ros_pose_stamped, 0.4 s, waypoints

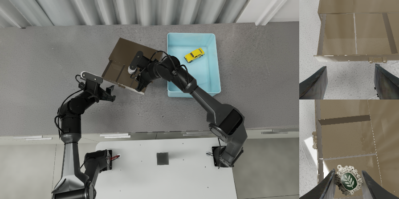R 330 92 142, 24 46 -85, 87 -50 -3, 31. L 293 245 142, 66 -30 -69, -41 -91 0, 56. Camera 4 56 824, 31 0 -95, -3 -100 -1
right_pose: {position: {x: 0.3298, y: 0.0922, z: 0.1415}, orientation: {x: -0.834, y: -0.479, z: -0.229, w: 0.147}}
right_gripper: {position: 0.0312}
left_pose: {position: {x: 0.2927, y: 0.2449, z: 0.1416}, orientation: {x: 0.899, y: -0.194, z: 0.385, w: 0.083}}
left_gripper: {position: 0.0556}

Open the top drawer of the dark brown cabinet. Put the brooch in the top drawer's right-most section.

right_pose: {position: {x: 0.3343, y: 0.0965, z: 0.1358}, orientation: {x: -0.836, y: -0.480, z: -0.227, w: 0.136}}
right_gripper: {position: 0.0198}
left_pose: {position: {x: 0.2930, y: 0.2450, z: 0.1423}, orientation: {x: 0.899, y: -0.196, z: 0.382, w: 0.085}}
left_gripper: {position: 0.0564}
